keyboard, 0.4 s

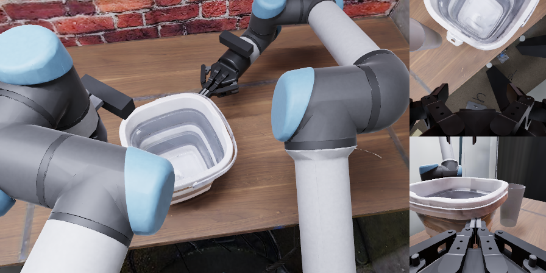R -4 705 585, -64 17 -75, -76 1 65, 1. L -178 551 287, 3 100 3, 84 -1 -54, 85. Camera 875, 0 84 55, 100 0 0

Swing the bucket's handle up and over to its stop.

R> a7 r38 s2 x1
